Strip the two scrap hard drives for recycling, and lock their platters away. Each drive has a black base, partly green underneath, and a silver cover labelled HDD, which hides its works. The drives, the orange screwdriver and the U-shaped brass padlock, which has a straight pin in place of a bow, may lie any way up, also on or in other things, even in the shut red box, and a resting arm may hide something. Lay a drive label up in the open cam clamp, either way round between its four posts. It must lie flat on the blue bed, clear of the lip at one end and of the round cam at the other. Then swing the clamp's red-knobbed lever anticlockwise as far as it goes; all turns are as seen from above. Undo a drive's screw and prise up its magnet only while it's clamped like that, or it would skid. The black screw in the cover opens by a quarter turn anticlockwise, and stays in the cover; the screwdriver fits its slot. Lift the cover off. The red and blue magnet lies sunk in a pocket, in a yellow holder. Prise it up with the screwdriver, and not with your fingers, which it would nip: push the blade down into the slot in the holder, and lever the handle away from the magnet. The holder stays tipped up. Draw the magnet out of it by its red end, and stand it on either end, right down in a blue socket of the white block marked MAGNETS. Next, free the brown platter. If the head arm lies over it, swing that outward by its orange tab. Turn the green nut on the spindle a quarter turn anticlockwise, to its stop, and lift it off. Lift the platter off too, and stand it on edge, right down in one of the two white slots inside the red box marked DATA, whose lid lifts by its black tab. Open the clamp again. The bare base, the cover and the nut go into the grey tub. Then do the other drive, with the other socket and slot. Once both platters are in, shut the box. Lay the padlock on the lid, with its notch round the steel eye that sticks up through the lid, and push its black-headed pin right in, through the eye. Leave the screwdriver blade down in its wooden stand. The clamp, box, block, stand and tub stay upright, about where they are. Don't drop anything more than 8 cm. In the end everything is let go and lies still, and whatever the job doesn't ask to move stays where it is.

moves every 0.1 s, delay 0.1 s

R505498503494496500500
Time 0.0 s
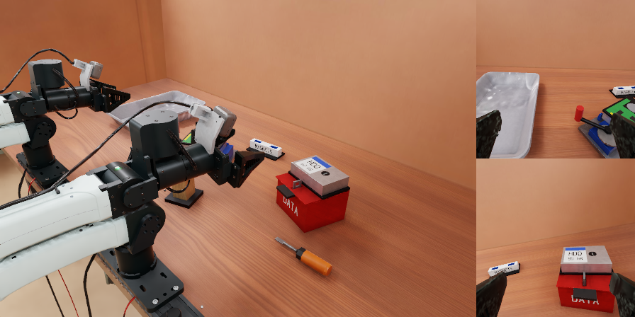C530 R503579398579503561560515421092 L413584488576509565565496424091

R511496506488491499500
R513497511482486500500
R509489518481481498500
R507486521481478496500
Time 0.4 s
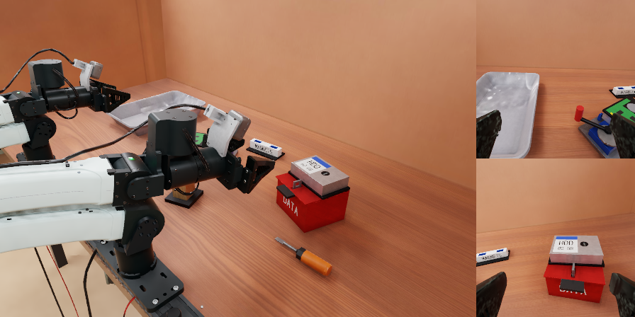C530 R508584398574521564564505424092 L413584488576509565565496424091

R509486521481477495500
R511486519481478494500
R511487518481478495500
R512488517482479494500
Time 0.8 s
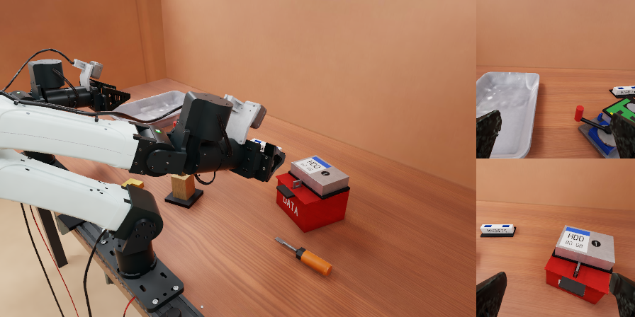C530 R512586402562537570576494436092 L413584488576509565565496424091

R515487516482480493500
R516488516482480493500
R517487516482480493500
R519487515482480492500
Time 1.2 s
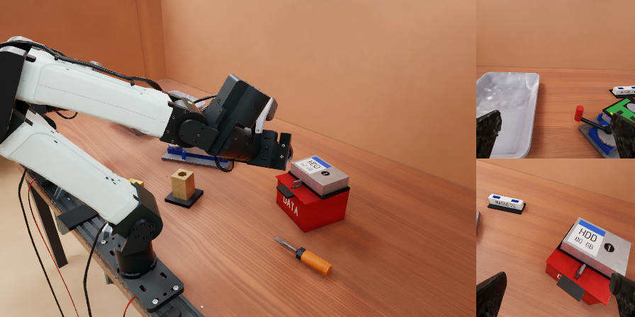C530 R515588406546555569587486453092 L413584488576509565565496424091

R520487515482481492500
R521488515483481492500
R521490515482481493500
R522492515481481493500
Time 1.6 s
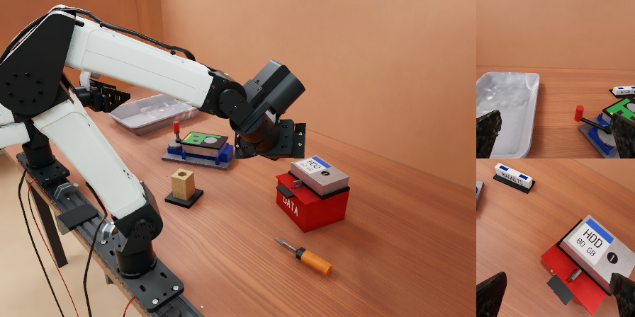C530 R520589408533570564594480473092 L413584488576509565565496424091

R523493515481482493500
R524494514481482493500
R524496513481483493500
R524496513481483494500
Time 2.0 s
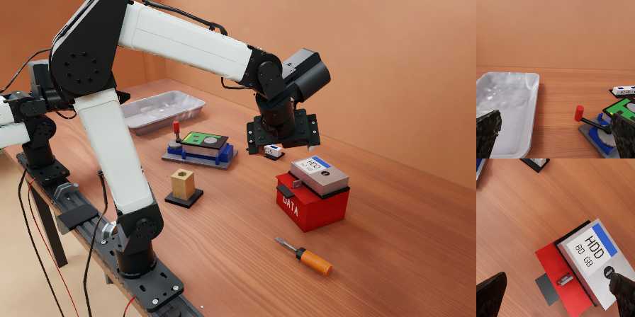C530 R525590412521583552597478495092 L413584488576509565565496424091

R524497512481483494500
R525498512481483494500
R525499512481483495500
R524500512480483496500
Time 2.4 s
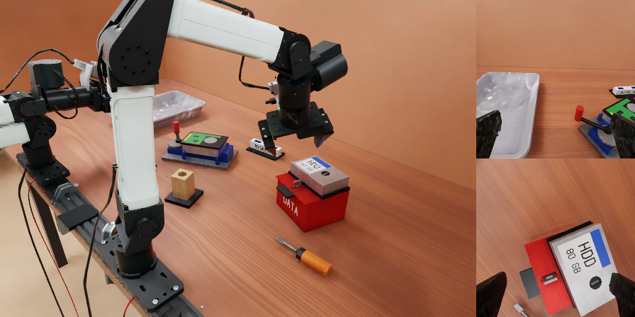C530 R530591414512593536597481516092 L413584488576509565565496424091

R525500512480483496500
R525501512481483495500
R525501511481484495500
R519500509487488496500
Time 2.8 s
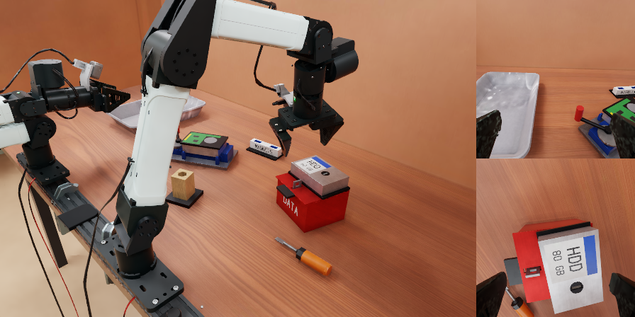C530 R535592417507598517593487535092 L413584488576509565565496424091

R515504506491491496500
R510506504494493497500
R508507505495494498500
R506508506495495499500
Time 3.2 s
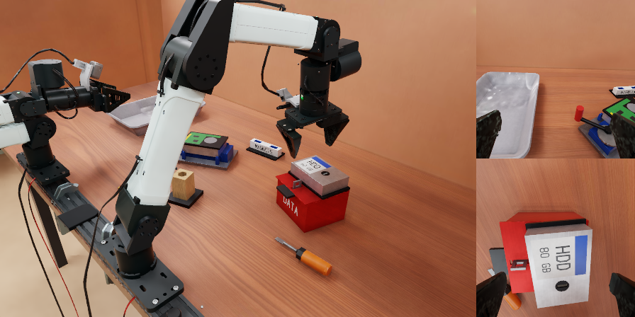C530 R538594417508599508590490543092 L413584488576509565565496424091

R506508506495496499500
R506507506496496500500
R506507506496496500500
R505504506498497499500
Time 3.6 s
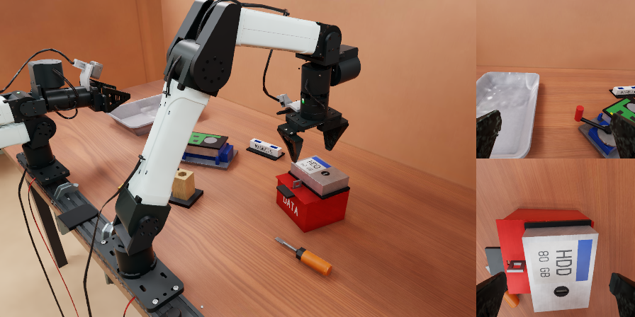C530 R539597417506600504589492546092 L413584488576509565565496424091

R504502506499497499500
R504499506
R504499506
R504499506
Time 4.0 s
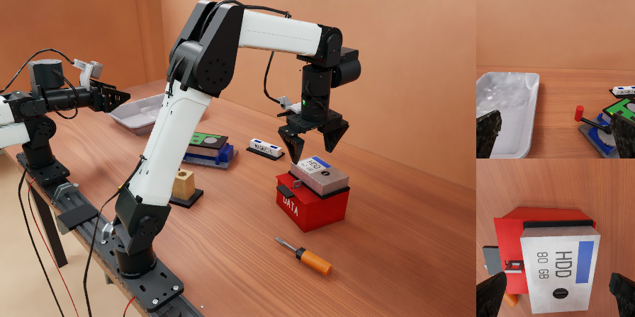C530 R539597418506600504588493547092 L413584488576509565565496424091

R503500506
R502501505
R502500503
R501500502
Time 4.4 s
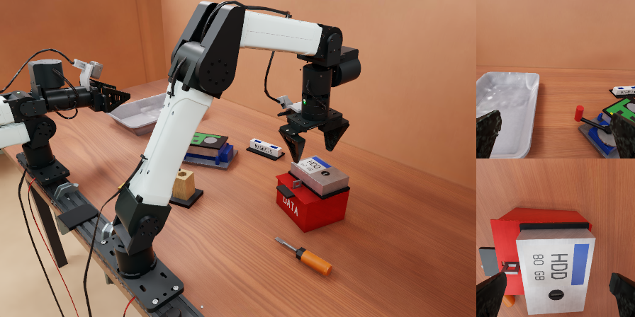C530 R540597419507600504587492548092 L413584488576509565565496424091

hold
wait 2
R499508500499500502500
R498514501498500503500
R498519501497500505500
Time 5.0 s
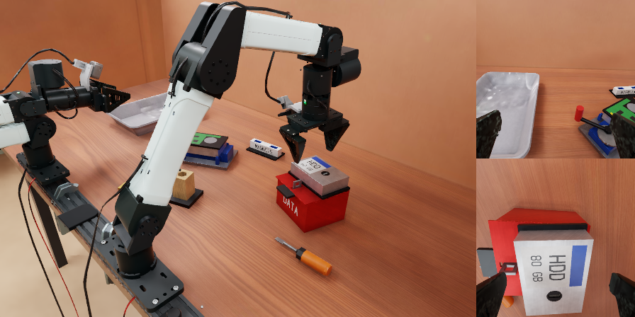C530 R540599419506600503587494548092 L413584488576509565565496424091

R498516501497500504500
R499513500498500503500
R499508500
R499508500
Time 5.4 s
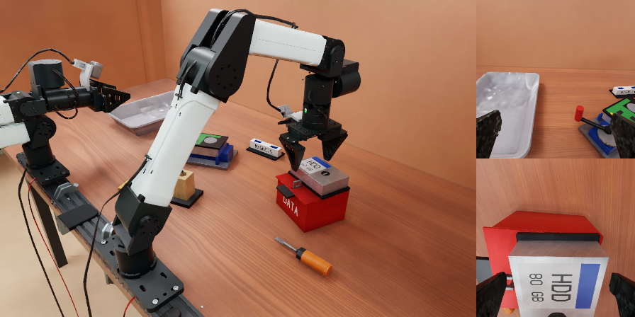C530 R539604419502600500587499549092 L413584488576509565565496424091

R499510499
R497513499499500502500
R495515497498500503500
R494514496498500503500
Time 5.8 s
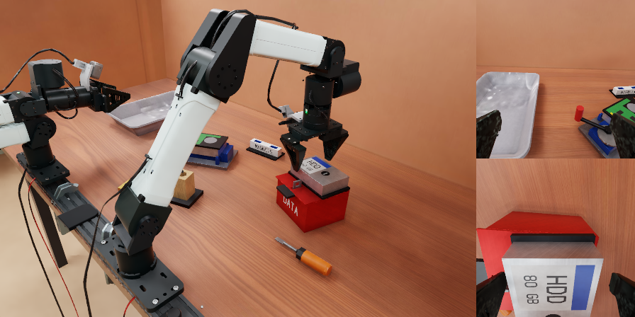C530 R540604420503600501587497549092 L413584488576509565565496424091

R494512496498500503500
R494510496498500503500
R495509497
R495509497
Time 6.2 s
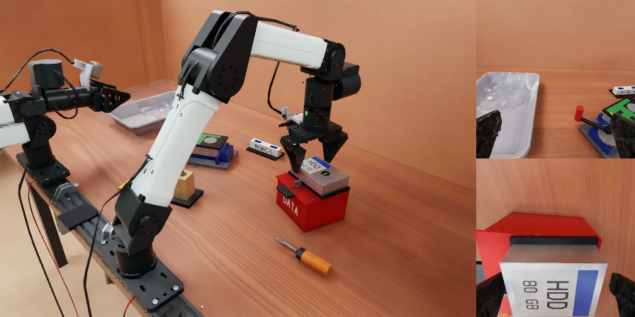C530 R540605420502600500587498549092 L413584488576509565565496424091

R495508497
R495507497
R497505498
R499502499
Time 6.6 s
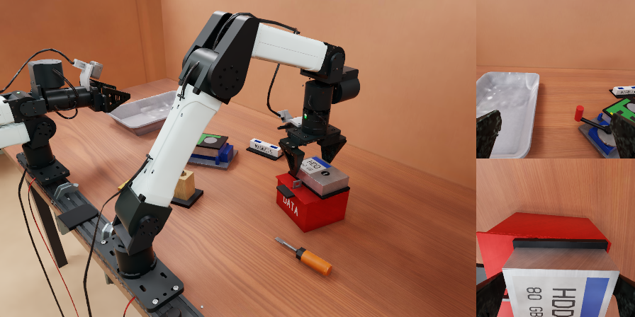C530 R539607419500600499587500549092 L413584488576509565565496424091

hold
hold
R500501500500500500460
R500501500501500500460
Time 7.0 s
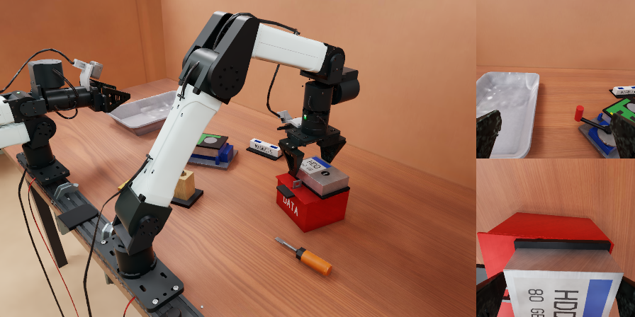C530 R539607419500600499587500549074 L413584488576509565565496424091

R500501500500500500460
R499500500500501500460
R499500500500501500460
hold
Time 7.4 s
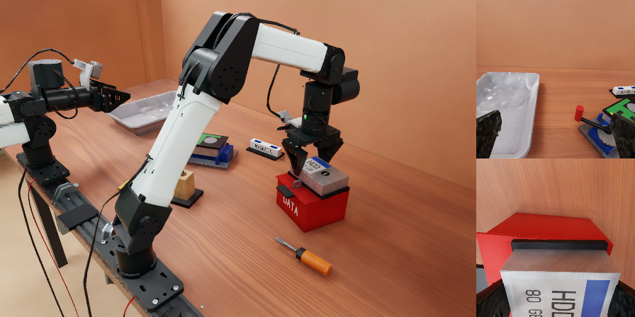C530 R539607419500600499587500549074 L413584488576509565565496424091

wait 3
R501488500502500497490
R502476501504500494490
R504468503504500496490
R506460504502500497490
R508443506503501496490
R511435508505501494490
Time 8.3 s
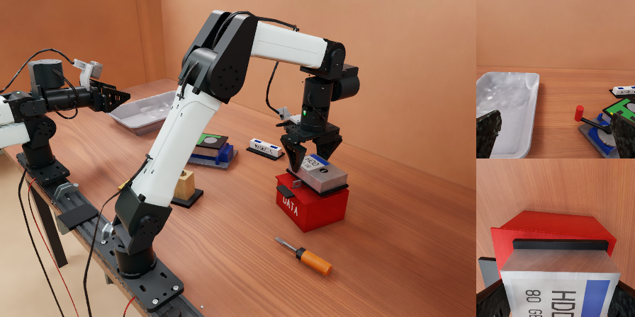C530 R537601418497600497587504549074 L413584488576509565565496424091

R498434521508504490490
R484436533511507488490
R473449539510509490490
R471451539511511490490
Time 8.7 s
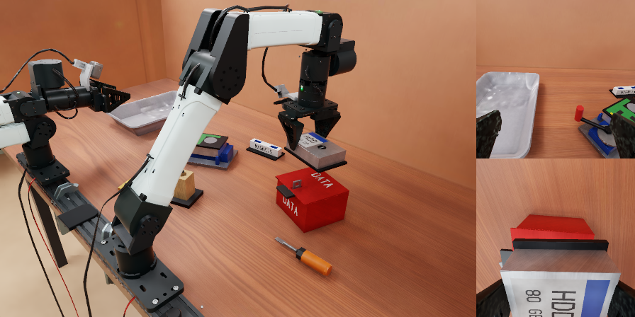C530 R532592426499600498588502547074 L413584488576509565565496424091

R477452535512513490490
R480461531510514492490
R480471531508514494490
R480478532507513495490
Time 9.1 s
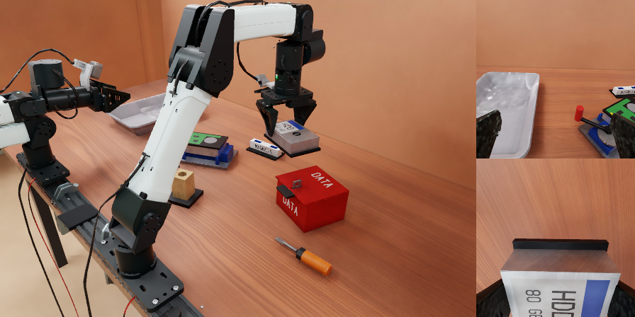C530 R522590436501600499592500539074 L413584488576509565565496424091

R488480525506511496490
R490492521504510497490
R490504519502509499490
R485514518499509501490
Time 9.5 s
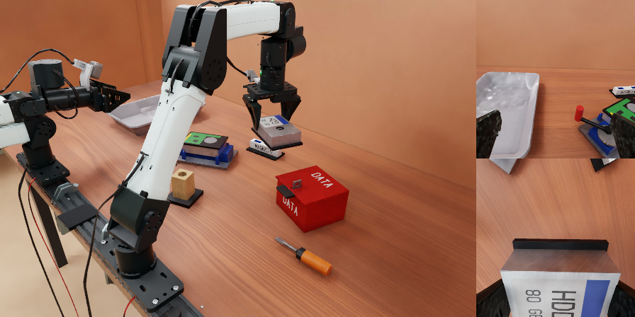C530 R516591443501600500595499532074 L413584488576509565565496424091

R487512513499507501490
R492518509500506500490
R498522507502506499490
R498525505501505499490
